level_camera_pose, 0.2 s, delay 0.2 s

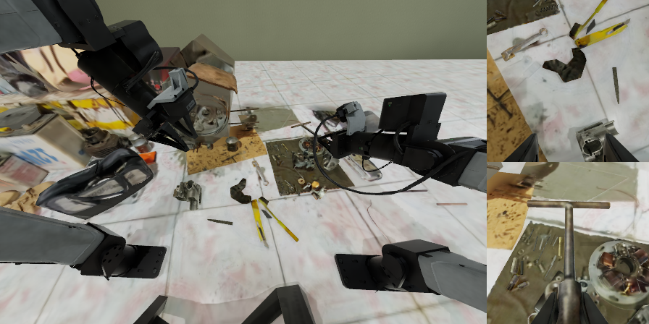R 251 303 333, -33 54 77, 92 1 39, 16. L -136 221 247, 55 82 -12, -22 0 -98, 43. Camera 464, -1 78 63, 100 2 0
R563576333467554577592501539016 L466555312555582488478500402043

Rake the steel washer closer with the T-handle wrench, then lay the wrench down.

R578573338481551584597500522000 L465556312554583487479499402044
